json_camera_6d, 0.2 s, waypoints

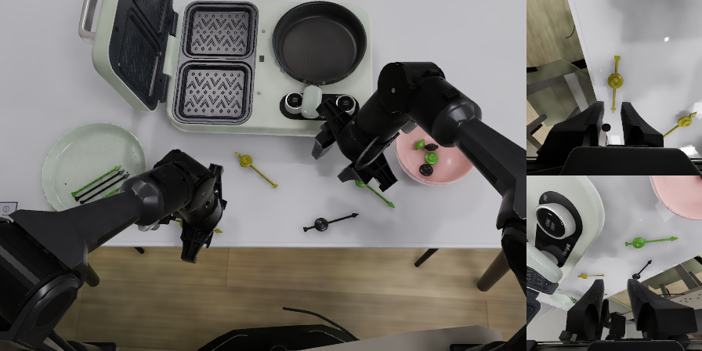R 110 -21 821, -30 40 87, 63 77 -14, 36. L -89 83 860, 3 35 94, 26 -91 33, 23. Camera 857, -4 -34 -94
{"right": {"position": [0.110, -0.021, 0.821], "rotation": [0.719, -0.502, 0.482, 0.628, 0.765, -0.140], "gripper": 0.036}, "left": {"position": [-0.089, 0.083, 0.860], "rotation": [-0.966, -0.229, 0.120, 0.257, -0.909, 0.328], "gripper": 0.023}}

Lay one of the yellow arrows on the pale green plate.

{"right": {"position": [0.110, -0.020, 0.821], "rotation": [0.711, -0.509, 0.486, 0.637, 0.758, -0.139], "gripper": 0.037}, "left": {"position": [-0.089, 0.087, 0.873], "rotation": [-0.968, -0.217, 0.122, 0.245, -0.917, 0.316], "gripper": 0.023}}
